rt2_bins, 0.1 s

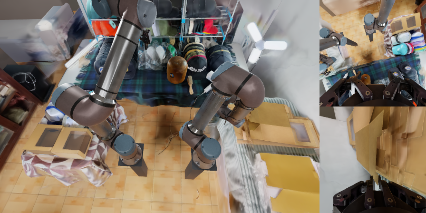R 421 -605 75, 26 -80 -54, 5 57 -82, 20. L 409 169 558, 7 0 -100, 30 96 2, 88. Camera -280 6 1073, 53 5 -85, 5 -100 -3

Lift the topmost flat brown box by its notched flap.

0 128 126 129 128 128 128 198 128 126 130 129 129 127 0
